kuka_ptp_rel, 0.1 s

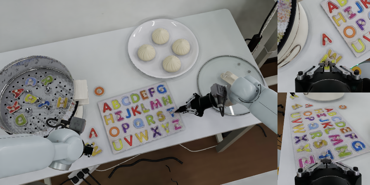R joints -30 36 -28 70 27 4 -52, 462 -220 14, 18 69 -70, 97 -24 1, 0. L joints 139 57 -64 -110 -129 15 -32, 398 159 60, 19 -6 -98, -47 -88 -3, 8. Camera 118 33 1071, 40 -11 -91, -26 -96 0

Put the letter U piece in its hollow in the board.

L: PTP_REL {A1 1.88, A2 1.50, A3 -2.92, A4 0.39, A5 -5.99, A6 -3.77, A7 -4.92}
L: GRIP(0.0)
